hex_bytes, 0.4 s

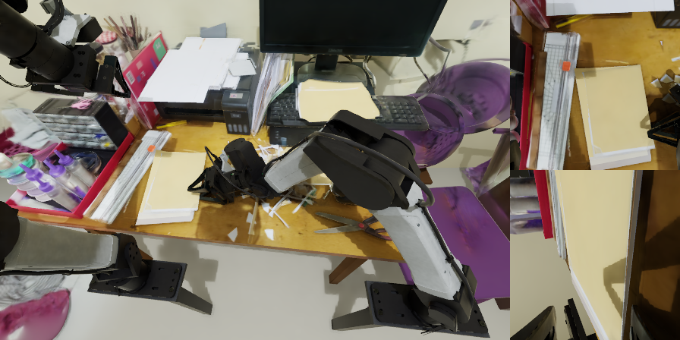R -187 532 329, -93 38 -3, 38 93 0, 49. L -314 242 388, 5 87 49, 99 1 -12, 98. Camera 562, -4 80 60, 100 5 0

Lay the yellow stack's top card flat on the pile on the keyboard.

7FF80080880A8047FB7DC800800800800800800000
